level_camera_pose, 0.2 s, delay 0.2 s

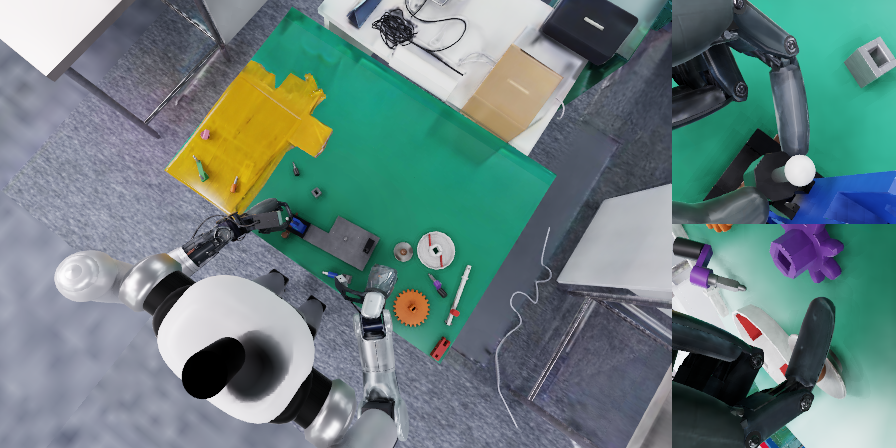R 142 1084 -42, 33 94 -6, 32 -5 95, 41, tips 82 127 66, 56 136 145, 33 96 74, 11 104 76, -12 113 68. L -151 1029 148, 78 54 -31, -43 10 -90, 18, tips 44 -128 82, 5 -128 145, -10 -96 73, -31 -98 75, -50 -97 68. Camera 1117, 1 99 13, 100 -1 0
R535771239533594494532495595041t500500500i500500500m500500500r500500500l500500500 L462757287578554469457510410018t500500500i500500500m500500500r500500500l500500500

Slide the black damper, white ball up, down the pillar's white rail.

R536771239533594494532495595046t499500499 L462759287578555470457511410009t500500501
